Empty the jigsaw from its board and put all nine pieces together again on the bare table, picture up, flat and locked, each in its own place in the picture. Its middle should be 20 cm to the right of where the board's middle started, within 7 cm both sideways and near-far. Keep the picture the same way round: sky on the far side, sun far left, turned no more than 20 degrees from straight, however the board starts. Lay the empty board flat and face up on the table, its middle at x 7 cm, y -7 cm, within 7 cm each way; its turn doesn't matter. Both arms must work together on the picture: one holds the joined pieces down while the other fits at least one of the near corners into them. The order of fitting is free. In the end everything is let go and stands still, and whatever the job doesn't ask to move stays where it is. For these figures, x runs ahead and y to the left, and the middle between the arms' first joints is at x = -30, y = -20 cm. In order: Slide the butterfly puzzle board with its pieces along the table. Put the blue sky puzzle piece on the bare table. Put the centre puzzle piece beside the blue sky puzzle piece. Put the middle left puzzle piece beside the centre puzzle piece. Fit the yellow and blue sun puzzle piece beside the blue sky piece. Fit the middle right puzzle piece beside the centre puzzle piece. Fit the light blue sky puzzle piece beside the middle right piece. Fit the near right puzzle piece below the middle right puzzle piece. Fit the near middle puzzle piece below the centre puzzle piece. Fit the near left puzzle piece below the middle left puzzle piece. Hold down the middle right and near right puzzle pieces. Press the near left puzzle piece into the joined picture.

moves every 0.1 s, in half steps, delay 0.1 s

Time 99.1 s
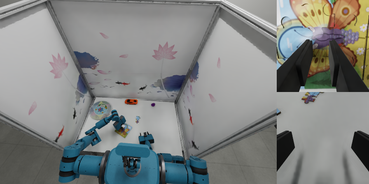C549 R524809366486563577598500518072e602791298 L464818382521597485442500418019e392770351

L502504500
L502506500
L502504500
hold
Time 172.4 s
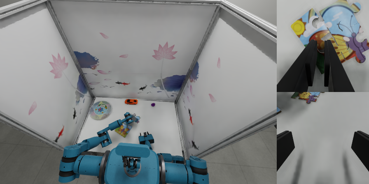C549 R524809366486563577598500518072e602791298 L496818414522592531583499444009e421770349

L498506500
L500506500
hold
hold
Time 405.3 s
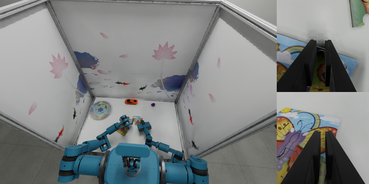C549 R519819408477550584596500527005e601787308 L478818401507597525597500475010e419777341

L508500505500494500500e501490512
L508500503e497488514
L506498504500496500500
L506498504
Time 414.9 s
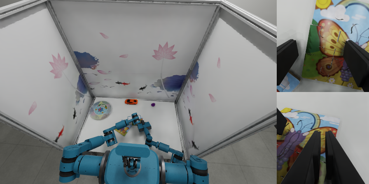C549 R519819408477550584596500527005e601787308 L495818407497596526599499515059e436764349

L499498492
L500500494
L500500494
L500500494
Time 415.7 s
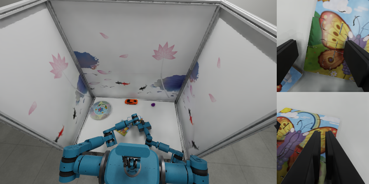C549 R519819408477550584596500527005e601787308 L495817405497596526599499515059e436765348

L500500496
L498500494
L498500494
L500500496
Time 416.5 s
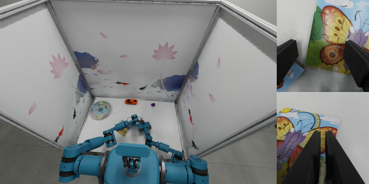C549 R519819408477550584596500527005e601787308 L495817403497596526599499515059e435766348

hold
hold
L500502498500500500460
L500504496500500500460
L500504496500500500469
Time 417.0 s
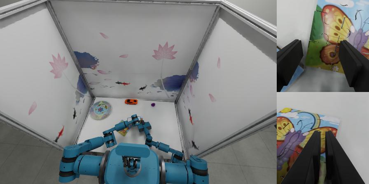C549 R519819408477550584596500527005e601787308 L495817403497596526599499515031e435766348

L500506496500500500484
L500506498500500500494
L500504500
L500504500
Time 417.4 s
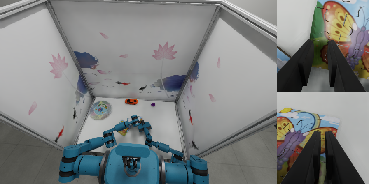C549 R519819408477550584596500527005e601787308 L495818402497596526599499515017e435767347

L500506498
L500506498
L500506498
hold
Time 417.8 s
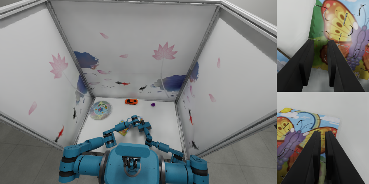C549 R519819408477550584596500527005e601787308 L495819402497596526599499515016e435767347

L500502500
L500504500
L500506500
L500506498
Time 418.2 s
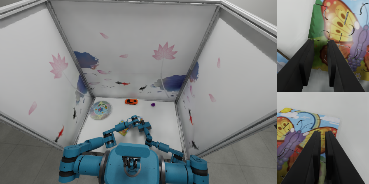C549 R519819408477550584596500527005e601787308 L495820402497596526599499515016e435767347

L500504498
L498504500
hold
hold
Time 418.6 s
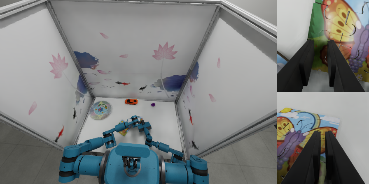C549 R519819408477550584596500527005e601787308 L495820402497596526599499515016e435767347

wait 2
R504498504 L502498500
R506496506 L504494500
R504490504 L504484500
R504486502 L502476500
R502490500 L502484502
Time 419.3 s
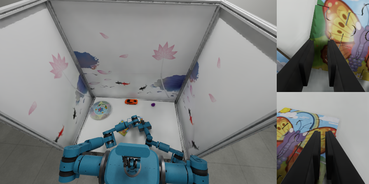C549 R519818408477550583596500527005e602787308 L495818402496596526599500515016e434767347

R500492500 L490494497500502500523
R498494500 L477496492502504500523
R498492500 L475496490502506500512
R498492500 L475498490
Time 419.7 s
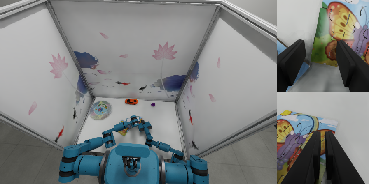C549 R519816408477550583596500527005e602787308 L492816401497596527599499513039e432768347

R498492500 L475498490502504500500
R498492500 L477498492502506500500
R500488494500500500540 L477498492502506500500
R503482486500500500540 L475498490502506500500e485522481
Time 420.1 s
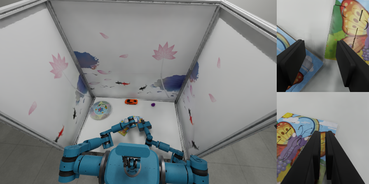C549 R519814408477550583596500527018e602787309 L487815399499596528600499509039e426772346

R505480482498502500540 L473500488502506502500e486524479
R505480482498502500539 L475502488502504500500
R503480484498502500523 L475500490502504500500
R503486488498502500507 L479500490500504500500
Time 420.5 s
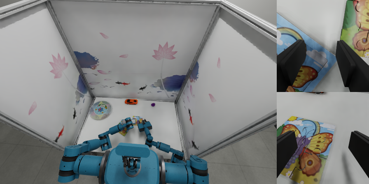C549 R520810404479551583597500525072e602787308 L481815396499595530600499505039e422776343

R503486484498502500500 L481500491502506500500
R504488478 L475500490502506500500e486522477
R504488476500502500500 L473502488502506500500e490524473
R506488475498504498500e491510481 L477502488
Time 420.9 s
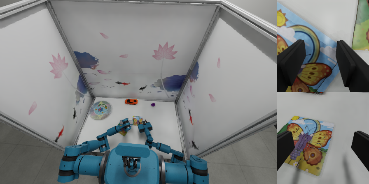C549 R521807400480552583597500524072e602788306 L476815394501595532600499501039e418779340

R506490475 L475502488502504500500
R502492480 L479502492502506500500
R502494480498502500500 L479502492
R506496475 L477504490502504502500e494520474
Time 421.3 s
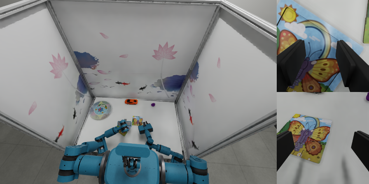C549 R523806395482554582598500522072e601790303 L471815393502594533600499498039e414782337

R504496474498502500500 L477506490502506502500e496522468
R504496476 L481506489500504498500
R504496480 L481504491500504500500
R505498482498502500500 L483504493502504500500
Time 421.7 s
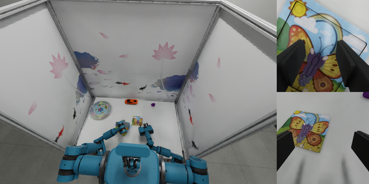C549 R524805389483555582598500520072e600791300 L466816390503594534600499494039e411786332

R505500484 L485502493e498514476
R503500486 L492504495e510514475
R505502488500502498500 L500506498
R505502488
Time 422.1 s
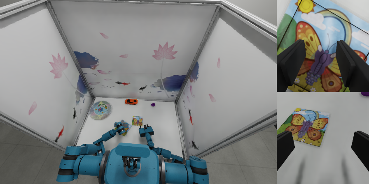C549 R525805386484555582598500519072e600792298 L465817390503594534600499493039e410787330

R503502488 L500502500
R503504490 L500504500
R503502492498500500500 Le513506487
R503502492 Le515506485
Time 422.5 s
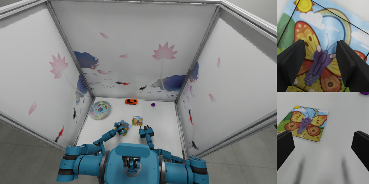C549 R525805384484556582598500519072e600792296 L464817390503594535600499493039e411787329

R502500494e493504488 L502502498
R502502494500502500500e491504487 L500504500
R502502494
R502500494
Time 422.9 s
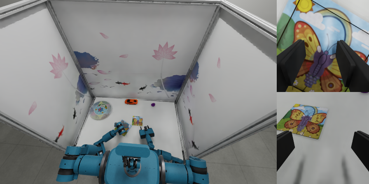C549 R526806383485556581598500518072e600793294 L465817390503594534600499493039e412788327

R502500496
R502500496 L500502500
R502500496
R502502496498502500500 Le509504491
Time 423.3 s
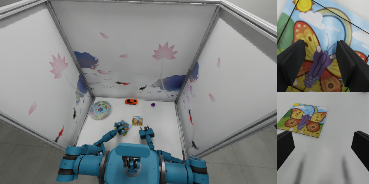C549 R526806382485556581598500518072e600793293 L465818390503594534600499493039e412788327

R502502496 L500502500e509504491
R500500496
R502500496
R502500496 L500502500
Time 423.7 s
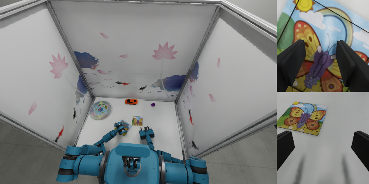C549 R526806381486557581598500517072e600793293 L465818390503594534600499493039e413789326

R502500496
R502502496
hold
hold
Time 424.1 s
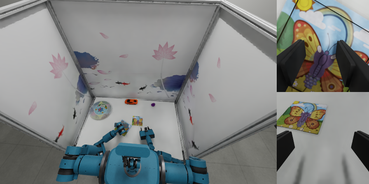C549 R526806380486557581598500517072e600794292 L464818390503594534600499493039e413789326

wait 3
L498504502
L498508502
L498508500
L498506500
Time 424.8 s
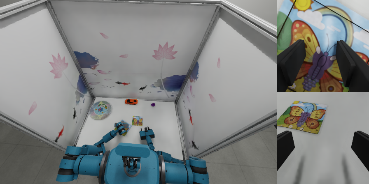C549 R526806380486557581598500517072e600794292 L465819390504594534600499493039e413789326

L500504500
L500504500
L504500496
L505498492
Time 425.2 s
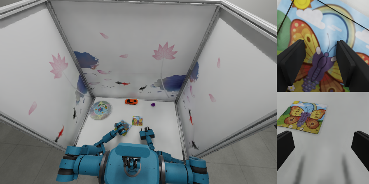C549 R526806380486557581598500517072e600794292 L465820390503594534600499493039e412789325

L507500487
L507500483
L505500484
L505500488
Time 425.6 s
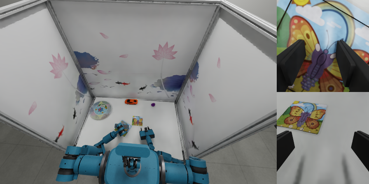C549 R526806380486557581598500517072e600794292 L465820387503594535600500493039e413790324

L505500490
L503500490
L503500490e513506485
L503500492e513506485
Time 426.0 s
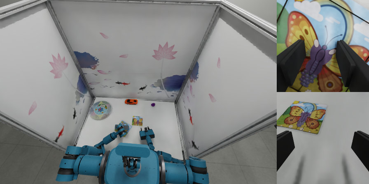C549 R526806380486557581598500517072e600794292 L466820385503594535600500493039e414791322

L503502492
L504500494
L502500494
L502500494
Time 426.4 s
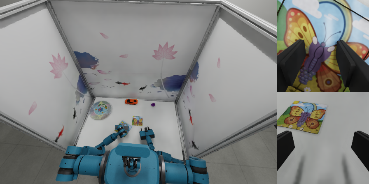C549 R526806380486557581598500517072e600794292 L467820384503594535600499493039e415791320

L502500496
L502500496
L504500494
L502500496
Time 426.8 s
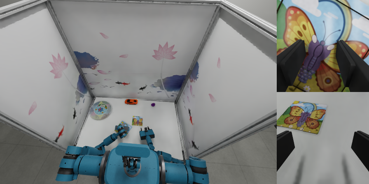C549 R526806380486557581598500517072e600794292 L467820383503594535600500493039e416791320

L502500496
L502500496e509502489
L502500496e511504489
L504502494
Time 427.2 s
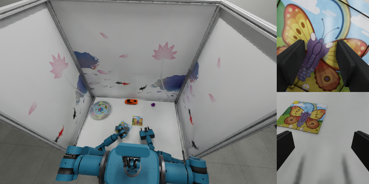C549 R526806380486557581598500517072e600794292 L468820381503594535600499493039e417792318

L502502494
L502500496
L502500496
hold
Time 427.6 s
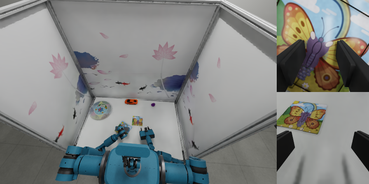C549 R526806380486557581598500517072e600794292 L468820381503594535600499493039e417792318

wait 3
L500498500
hold
L500490502
L502480500
L502474504500502500532
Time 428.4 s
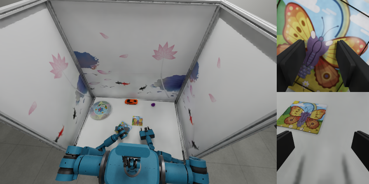C549 R526806380486557581598500517072e600794292 L468818380503594534600500494039e418792318

L500472506500502500532
L500472506500500500520
L501472508
L501472508
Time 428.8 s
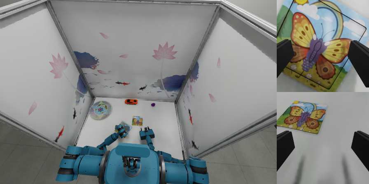C549 R526806380486557581598500517072e600794292 L468812381503594534600500493071e421790321

L500482504
L502482504
L501474508
L501472510
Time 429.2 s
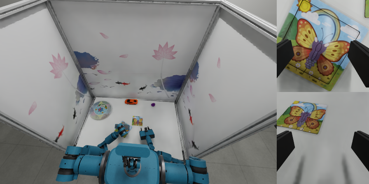C549 R526806380486557581598500517072e600794292 L468808382503594534600500493071e423788324

L503472508
L503472508
L501478508e500486524
L501478508e498486526
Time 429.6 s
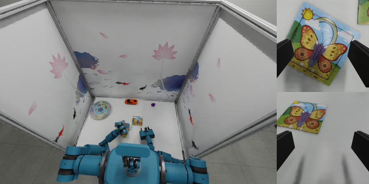C549 R526806380486557581598500517072e600794292 L469802384503594534600499493071e425785328

L499474510
L501472510
L501472510
L501472510
